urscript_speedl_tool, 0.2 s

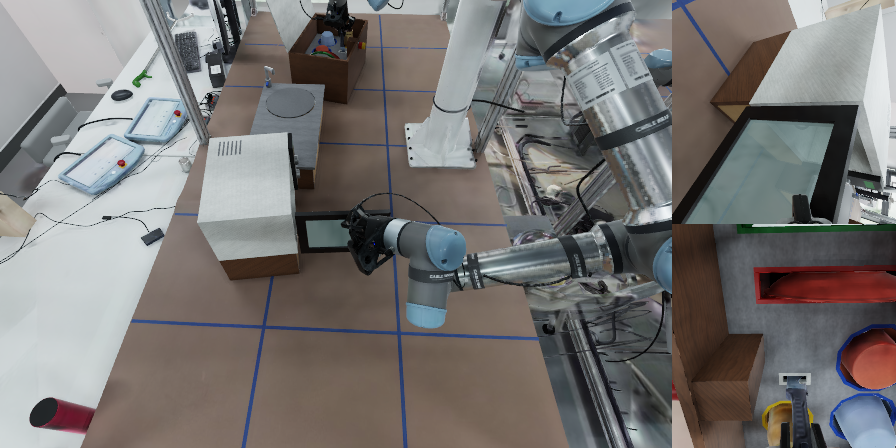R 26 798 1642, 11 92 36, -96 1 28, 20. L 25 714 502, -57 57 59, -40 -82 41, 0. Camera 1014, 0 82 58, 100 0 0

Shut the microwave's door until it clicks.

speedl(in_tool([0.011, 0.001, 0.028, 0.00, 0.00, 0.00]), a=5) # right
rq_move(255) # right
speedl(in_tool([-0.091, 0.094, 0.134, -0.02, 0.09, -0.07]), a=5) # left
rq_move(255) # left
